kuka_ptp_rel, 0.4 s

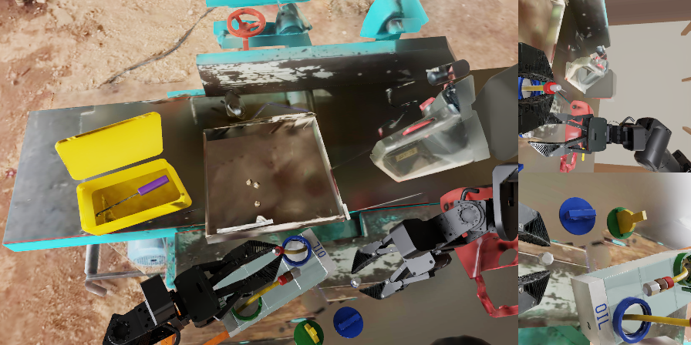R joints 87 -81 -51 -139 -29 21 31, 233 -214 25, 10 57 -82, 98 -18 0, 31. L joints -6 34 -34 -110 25 4 -49, 328 -80 127, 3 -100 -6, -100 -3 0, 15. Camera 173 34 757, 42 -23 -88, -48 -88 0

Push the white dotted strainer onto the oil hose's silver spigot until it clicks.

R: PTP_REL {A1 0.00, A2 -0.30, A3 -0.06, A4 -0.06, A5 -0.12, A6 0.57, A7 0.21}
R: GRIP(0.0)
L: GRIP(0.0)
